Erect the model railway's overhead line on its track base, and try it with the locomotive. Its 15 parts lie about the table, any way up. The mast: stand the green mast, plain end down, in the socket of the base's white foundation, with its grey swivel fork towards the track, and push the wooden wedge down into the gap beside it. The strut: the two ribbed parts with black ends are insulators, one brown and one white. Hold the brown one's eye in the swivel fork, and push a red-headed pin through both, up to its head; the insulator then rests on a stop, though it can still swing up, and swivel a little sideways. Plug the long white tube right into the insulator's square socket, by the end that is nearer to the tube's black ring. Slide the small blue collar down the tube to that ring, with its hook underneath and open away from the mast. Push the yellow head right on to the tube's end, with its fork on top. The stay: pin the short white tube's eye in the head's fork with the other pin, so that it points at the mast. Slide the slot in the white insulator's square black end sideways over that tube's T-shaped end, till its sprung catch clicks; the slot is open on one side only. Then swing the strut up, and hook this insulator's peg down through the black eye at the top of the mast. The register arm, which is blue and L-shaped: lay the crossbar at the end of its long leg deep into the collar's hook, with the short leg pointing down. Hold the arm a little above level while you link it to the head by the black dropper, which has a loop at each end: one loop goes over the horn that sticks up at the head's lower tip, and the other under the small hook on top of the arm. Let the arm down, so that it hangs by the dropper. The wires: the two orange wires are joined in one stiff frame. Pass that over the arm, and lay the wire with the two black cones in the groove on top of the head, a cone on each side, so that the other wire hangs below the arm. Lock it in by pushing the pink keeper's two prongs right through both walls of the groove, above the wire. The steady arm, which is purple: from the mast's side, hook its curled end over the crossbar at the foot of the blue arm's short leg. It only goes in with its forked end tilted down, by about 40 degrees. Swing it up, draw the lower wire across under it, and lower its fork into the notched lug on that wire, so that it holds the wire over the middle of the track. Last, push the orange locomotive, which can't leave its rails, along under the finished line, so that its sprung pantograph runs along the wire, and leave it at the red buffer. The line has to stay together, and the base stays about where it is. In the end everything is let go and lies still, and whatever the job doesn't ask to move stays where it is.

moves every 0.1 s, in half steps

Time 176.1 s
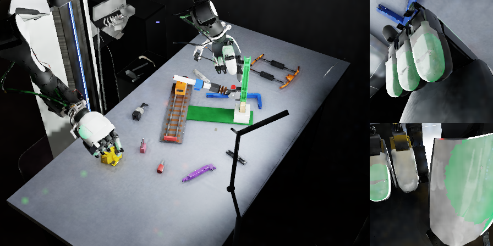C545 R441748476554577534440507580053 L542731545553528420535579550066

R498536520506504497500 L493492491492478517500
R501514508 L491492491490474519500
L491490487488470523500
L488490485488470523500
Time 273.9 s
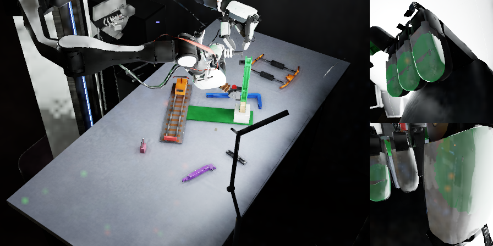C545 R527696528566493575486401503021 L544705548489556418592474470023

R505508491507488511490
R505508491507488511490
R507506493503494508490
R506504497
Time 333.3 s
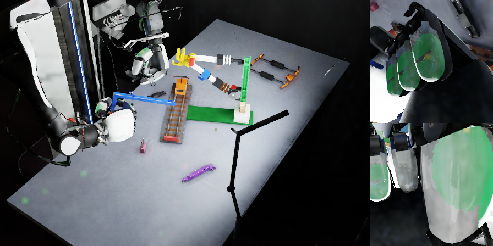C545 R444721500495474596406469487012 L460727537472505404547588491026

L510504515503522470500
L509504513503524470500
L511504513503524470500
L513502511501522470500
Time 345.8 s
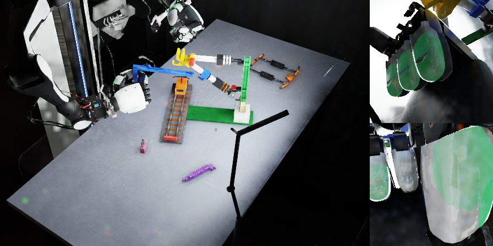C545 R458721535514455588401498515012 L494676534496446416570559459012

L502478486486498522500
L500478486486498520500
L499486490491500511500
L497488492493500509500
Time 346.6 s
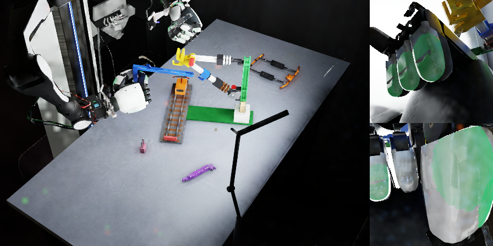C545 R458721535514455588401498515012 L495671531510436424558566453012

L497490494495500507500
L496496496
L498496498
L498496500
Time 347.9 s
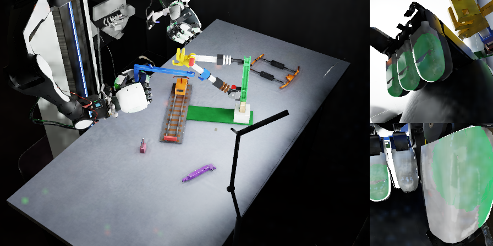C545 R459721535514456589401497514012 L495670530511435425557567451012

R518498496498498502493
R515496494
R515496494498500504493
R512498497
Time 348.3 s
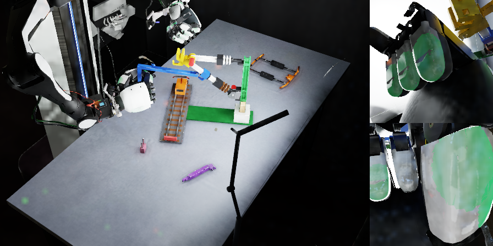C545 R462720535514456589401495513012 L495670530511435425557567451012

R506498497
hold
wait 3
R502498500
R504496502
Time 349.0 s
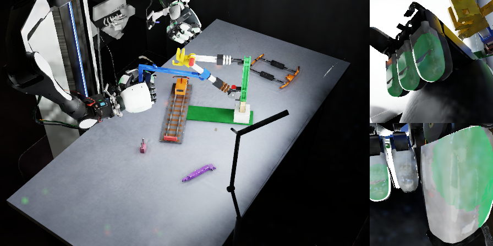C545 R462720534514457589401495513012 L495670530511435425557567452012

R504498502
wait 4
R502502498
hold
hold
R506500499500500502493
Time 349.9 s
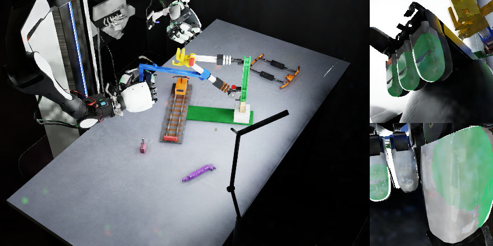C545 R463720535514457589401495513012 L495670530511435425557567452012

R510502497
R512504497500500502493
R512506497
R506506499
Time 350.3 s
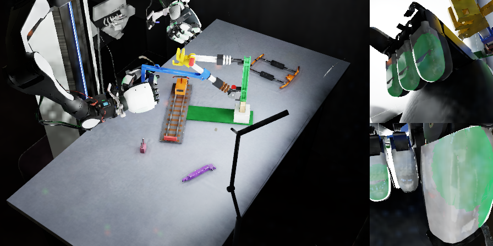C545 R465720534514457589401494513012 L495670530511435425557567452012

R502502500
hold
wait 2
R506504499
R510508501
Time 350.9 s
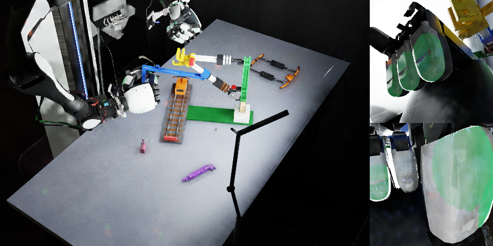C545 R465721534514457589401494513012 L495670530511435425557567452012

R514510500
R508506501
R504502500
hold
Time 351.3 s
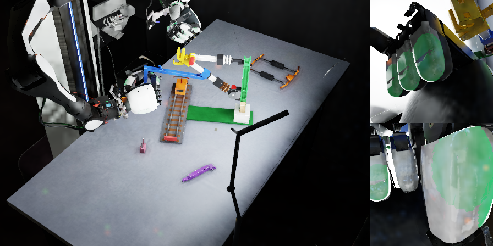C545 R466721534514457589401494513012 L495670530511435425557567452012

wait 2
L494494499500508486500
L488488499501514472500
L488490501504518465500
L492494503506516463500
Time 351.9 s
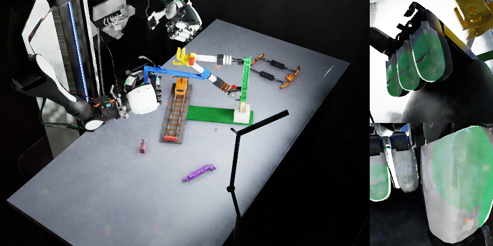C545 R466721534514456589401494513012 L491668530492437423562557447012

L494496503504514465500
L494498503506516465500
L494504503508516463500
L496502502506516465500
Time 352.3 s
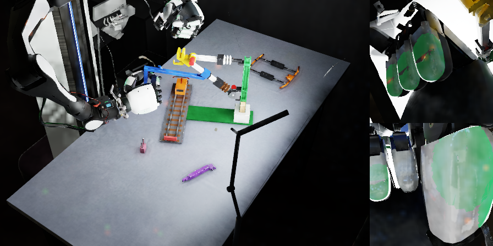C545 R466721534514456589401494513012 L489668530468445423568543441012

L498508502508516465500
L496508500506516465500
L498508500506516465500
L496510498508516465500
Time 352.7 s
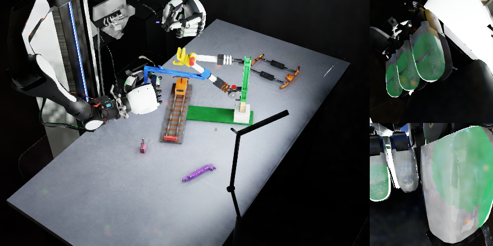C545 R466721534514456589401494513012 L488671530447461425571529436012

L496506496505516467500
L493504495503518470500
L489508493504520465500
L485508492504520465500
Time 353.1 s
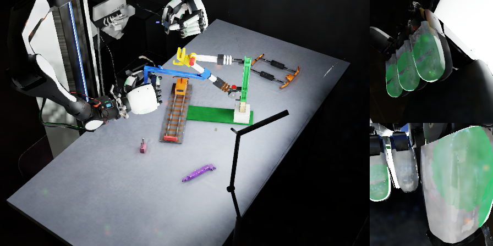C545 R466721534514456589401494513012 L486672530431478431568515428012

L483506490505522467500
L479506490505522467500
L477506490505522467500
L475508493505522467500
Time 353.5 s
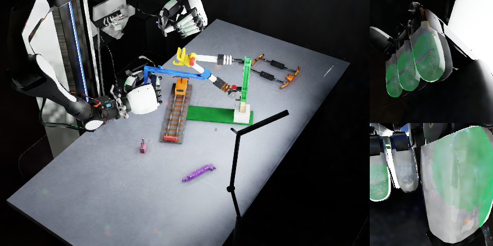C545 R466721534514456589401494513012 L483674529419497441559502419012

L475512495505524467500
L475514495506524465500
L475516495504524465500
L475518497504524465500
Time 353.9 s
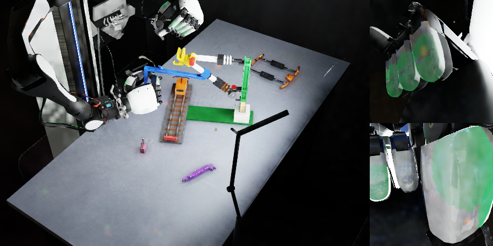C545 R466721534514456589401494513012 L479677529413519454545492411012

L476516499505522471500
L478520498505522467500
L480522500506522465500
L482522500507522467500
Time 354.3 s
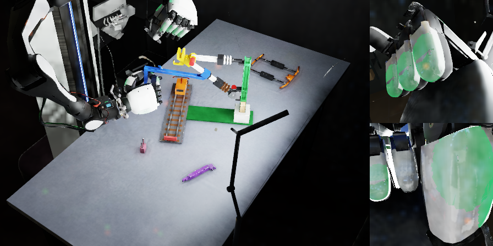C545 R466721534514456589401494513012 L475682529414540468530487405012

L486524501506522465500
L488524501507522467500
L490522503506520465500
L494522503506520465500
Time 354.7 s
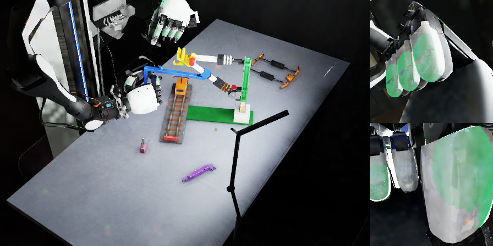C545 R466721534514456589401494513012 L474686530423561480514486402012

L498522502506520463500
L498522504508518465500
L502522504508518463500
L506522503508518463500
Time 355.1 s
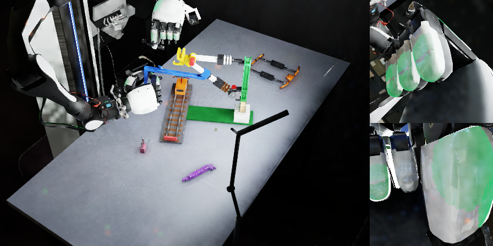C545 R466721534514456589401494513012 L476691531439579492500490401012

L508518501508518463500
L512516501508516463500
L514514500506516461500
L516514500506514461500
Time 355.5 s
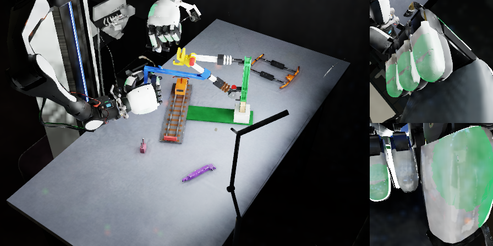C545 R466721534514456589401494513012 L479694532460592501489496401012

L508508499504510477500
L504512500502506486500
L506514499503504490500
L506516499503504490500
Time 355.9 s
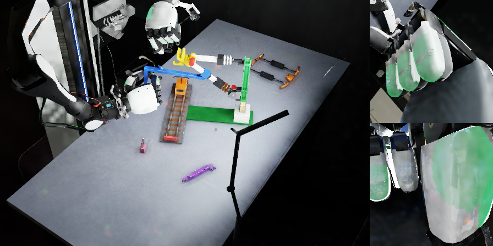C545 R466721534514456589401494513012 L481696532470595503484499401012

L504516500503504490500
L504518500503504490500
L504518500501504490500
L504514500501502492500
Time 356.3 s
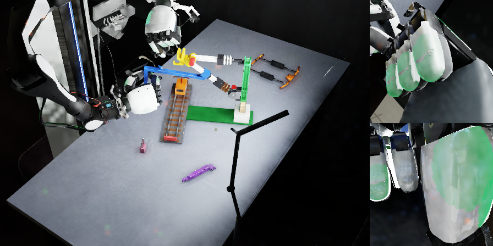C545 R466721534514456589401494513012 L482699532477597505482501402012

L500508500
hold
hold
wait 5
L504504498500500502500
